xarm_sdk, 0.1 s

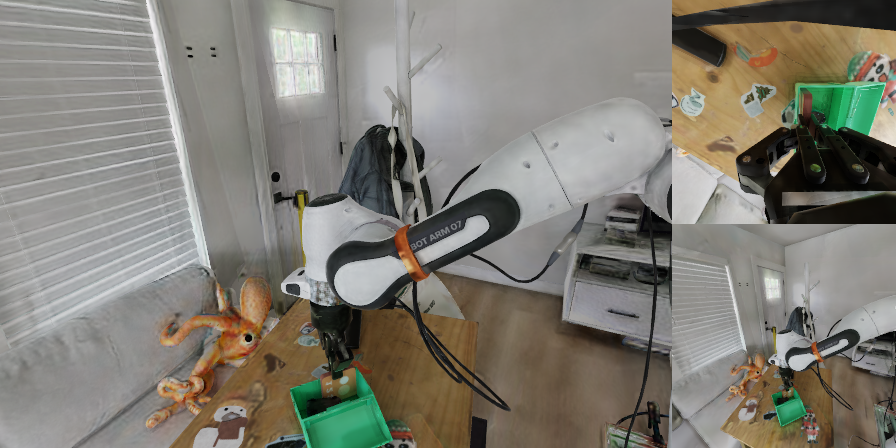R 567 104 79, 0 0 -100, -80 60 0, 11. Camera 250 569 597, 50 -79 -36, -86 -51 -6
arm.set_servo_cartesian([567.3, 103.6, 78.5, 179.8, -0.2, -127.2])
arm.set_gripper_position(106)

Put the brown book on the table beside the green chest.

arm.set_servo_cartesian([563.5, 105.5, 113.2, 179.9, -0.1, -127.2])
arm.set_gripper_position(0)
